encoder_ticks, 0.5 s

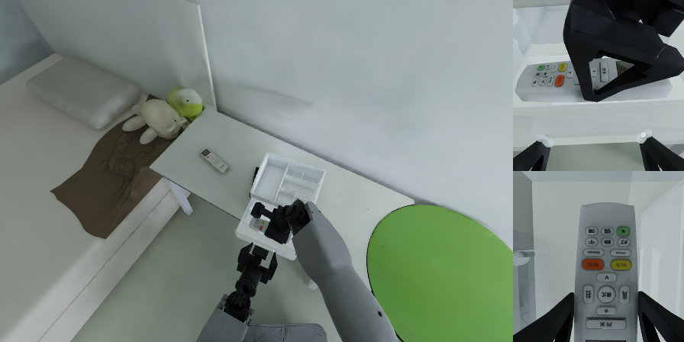R joints 3 -3 22 89 56 -38 65, 451 7 166, 14 35 -93, 92 -39 0, 50. L joints -25 11 -23 -92 -2 0 -3, 386 35 152, 84 -35 -42, -41 -91 -4, 74. Torso joints -225. Base. Camera 159 61 998, 53 -1 -85, 0 -100 1
2078,2012,2293,3063,2685,1614,2789,50,1764,2172,1784,996,2024,2051,2018,74,-225,0,0,2048

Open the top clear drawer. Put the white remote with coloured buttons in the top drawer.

2078,2005,2300,3099,2692,1588,2826,57,1752,2178,1785,981,2022,2049,2017,72,-225,0,0,2048
